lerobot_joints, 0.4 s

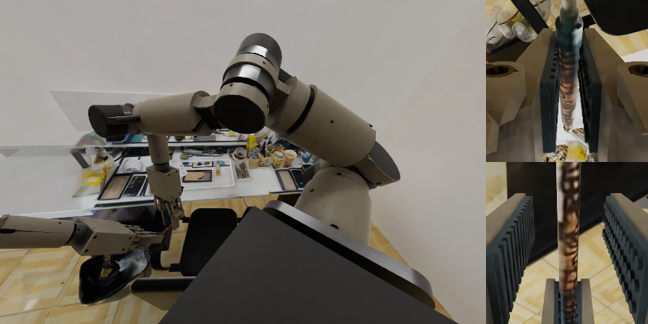R joints 33 120 77 45 -136 -83 -87, 385 -133 245, -23 24 -94, -97 -13 21, 29. L joints -8 113 -11 -36 74 -74 22, 378 -81 245, -12 -52 -85, 97 13 -21, 7. Base. Head -54 43. Camera 98 -44 713, 40 -65 -65, -81 -58 9
{"right_j1.pos": 33.0, "right_j2.pos": 120.4, "right_j3.pos": 76.8, "right_j4.pos": 45.0, "right_j5.pos": -136.4, "right_j6.pos": -83.4, "right_j7.pos": -86.5, "right_grip.pos": 39, "left_j1.pos": -8.0, "left_j2.pos": 113.3, "left_j3.pos": -10.6, "left_j4.pos": -35.6, "left_j5.pos": 74.3, "left_j6.pos": -74.5, "left_j7.pos": 21.9, "left_grip.pos": 10, "forward.pos": 0.0, "left.pos": 0.0, "turn_left.pos": 0.0, "pan.pos": -54.4, "tilt.pos": 42.9}

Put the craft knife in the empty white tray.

{"right_j1.pos": 34.3, "right_j2.pos": 117.6, "right_j3.pos": 80.2, "right_j4.pos": 42.8, "right_j5.pos": -140.6, "right_j6.pos": -85.9, "right_j7.pos": -84.9, "right_grip.pos": 39, "left_j1.pos": -8.0, "left_j2.pos": 113.3, "left_j3.pos": -10.6, "left_j4.pos": -35.6, "left_j5.pos": 74.3, "left_j6.pos": -74.5, "left_j7.pos": 21.9, "left_grip.pos": 1, "forward.pos": 0.0, "left.pos": 0.0, "turn_left.pos": 0.0, "pan.pos": -54.3, "tilt.pos": 43.0}
